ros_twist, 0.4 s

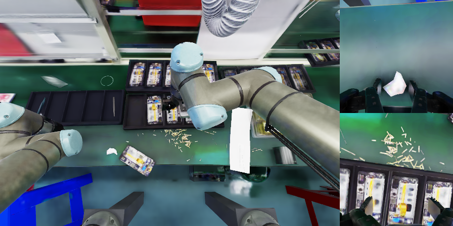R 469 -1 130, 0 0 -100, -16 99 0, 87. L 377 504 12, 0 0 -100, 12 99 0, 48. Camera 235 43 699, 36 -1 -93, 0 -100 0

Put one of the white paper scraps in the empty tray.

right_twist: {linear: {x: 0.000, y: 0.000, z: 0.000}, angular: {x: 0.00, y: 0.00, z: 0.00}}
right_gripper: {position: 0.087}
left_twist: {linear: {x: -0.002, y: 0.000, z: 0.024}, angular: {x: 0.00, y: 0.01, z: 0.00}}
left_gripper: {position: 0.030}
